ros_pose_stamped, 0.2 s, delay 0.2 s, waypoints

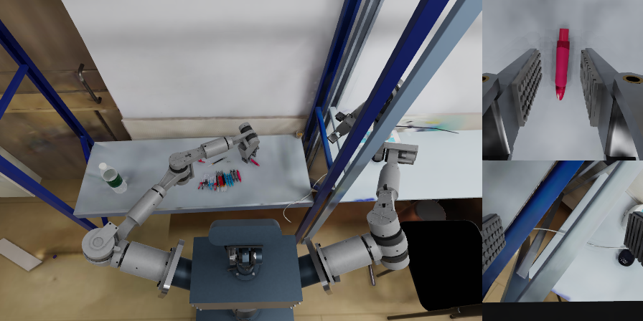R 481 -386 327, 35 1 -94, 61 -76 22, 81. L 551 -49 49, 19 -11 -98, 75 -63 21, 29. Camera -194 13 1231, 52 -1 -85, -3 -100 -1
right_pose: {position: {x: 0.4815, y: -0.3859, z: 0.3272}, orientation: {x: 0.924, y: 0.339, z: 0.166, w: 0.057}}
right_gripper: {position: 0.0806}
left_pose: {position: {x: 0.5508, y: -0.0489, z: 0.0489}, orientation: {x: 0.900, y: 0.423, z: 0.062, w: 0.090}}
left_gripper: {position: 0.0287}

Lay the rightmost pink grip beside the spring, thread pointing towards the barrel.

left_pose: {position: {x: 0.5487, y: -0.0528, z: 0.0449}, orientation: {x: 0.913, y: 0.393, z: 0.043, w: 0.094}}
left_gripper: {position: 0.0309}
